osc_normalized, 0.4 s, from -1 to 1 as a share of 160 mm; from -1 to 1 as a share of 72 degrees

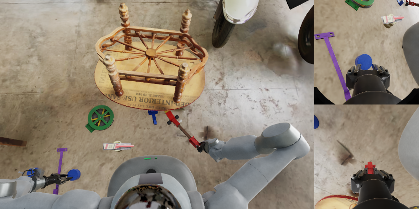R 275 -310 155, 18 13 -97, -56 83 0, 20. L 82 560 79, 9 -43 -90, -36 -86 37, 42. Camera 149 -5 1426, 31 -3 -95, -1 -100 2

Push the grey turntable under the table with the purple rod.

[0.000, 0.000, 0.000, 0.000, 0.000, 0.000, 0.84, -0.434, 0.482, -0.079, 0.215, -0.050, 0.245, 0.16]
